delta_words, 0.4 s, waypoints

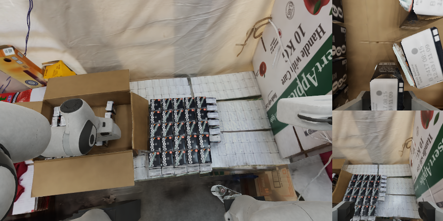R 271 299 149, -5 83 55, 100 0 8, 78. L -291 800 203, 3 99 -17, 99 0 14, 32. Camera 859, 0 91 41, 100 0 0

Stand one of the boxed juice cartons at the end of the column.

R right 0 tipaway 0 L right 8 up 132 near 13 tipaway 2 cw 9 tipright 1 close 4
